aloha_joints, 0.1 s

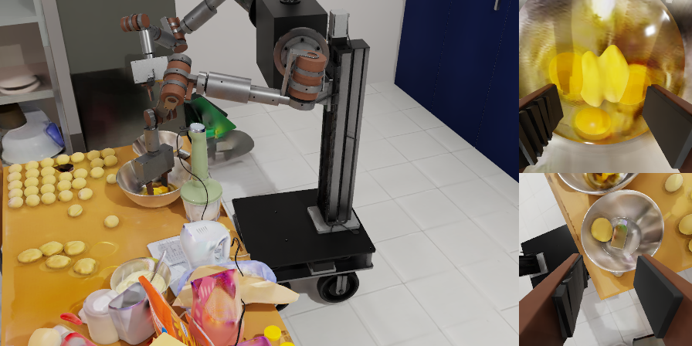R joints -45 68 66 -97 65 109 -15, 544 -150 249, -6 42 -91, 93 -29 -20, 36. L joints -11 91 60 -79 -126 35 -17, 584 149 42, 0 0 -100, -77 -64 0, 61. Torso joints 542. Base. Head 18 54. Camera 581 1910 1282, -17 -81 -56, -98 21 0
[-0.185, 1.592, 1.047, -1.374, -2.200, 0.614, -0.300, 0.85, -0.788, 1.184, 1.147, -1.697, 1.134, 1.910, -0.254, 0.50, 0.542, 0.000, 0.000, 0.000, 0.314, 0.944]

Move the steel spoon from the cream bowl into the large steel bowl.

[-0.209, 1.587, 1.042, -1.396, -2.204, 0.619, -0.304, 0.84, -0.788, 1.184, 1.147, -1.697, 1.134, 1.910, -0.254, 0.50, 0.542, 0.000, 0.000, 0.000, 0.313, 0.943]
